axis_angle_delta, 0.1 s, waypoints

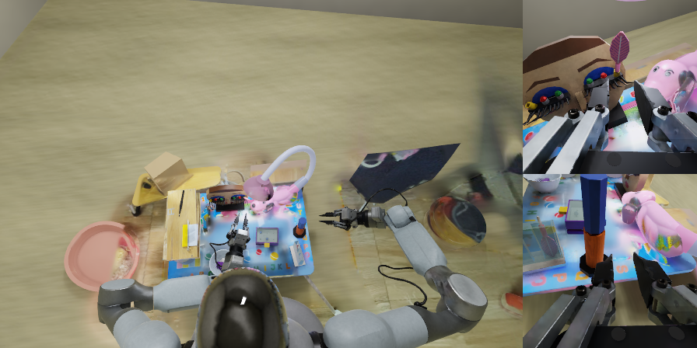R 441 -288 114, 22 87 -44, 97 -19 12, 20. L 477 33 131, 97 -19 -17, -23 -92 -30, 24. Camera 42 -32 1288, 47 -2 -88, -7 -100 -1

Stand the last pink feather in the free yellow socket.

right position: -0.1 -0.1 0.0; rotation: -0.47 -0.28 0.84 0.2; gripper: 2.0
left position: 0.0 0.0 0.0; rotation: 0.99 -0.02 -0.16 0.4; gripper: 2.5
